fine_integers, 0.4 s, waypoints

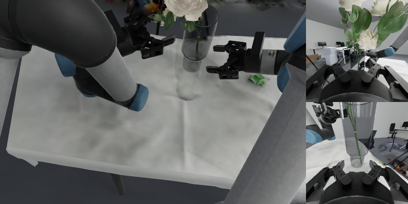R 636 -103 61, 19 93 -31, 98 -20 0, 85. L 591 51 221, 54 -84 4, -84 -54 -4, 85. Camera 0 -1 797, 51 7 -85, 15 -99 0
63590,-10324,6086,-16105,-13063,-11683,8476,59073,5066,22096,15719,-9000,16648,8482

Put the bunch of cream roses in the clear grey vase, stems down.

63481,-10947,6686,-16103,-13002,-11773,8490,58816,5432,21896,15686,-8959,16674,8496
